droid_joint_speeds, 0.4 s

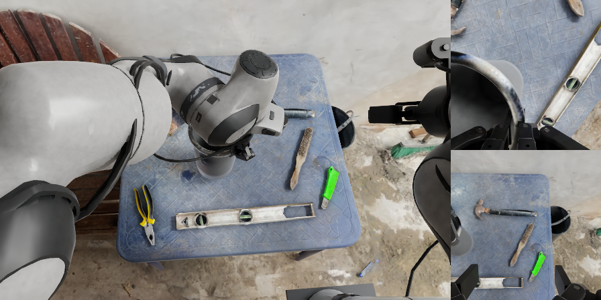R joints -4 -64 -6 -161 -2 127 -9, 350 -359 529, 49 -1 -87, 0 -100 1, 88. L joints -29 22 -15 -117 11 135 8, 425 -90 237, -1 6 -100, -87 -49 -2, 9. Camera 78 -11 1005, 42 -7 -91, -7 -100 5

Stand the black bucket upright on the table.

[0.00, 0.00, 0.00, 0.00, 0.00, 0.00, 0.00, 0.00, -0.04, 0.07, -0.01, 0.07, 0.03, 0.00, 0.01, 1.00]
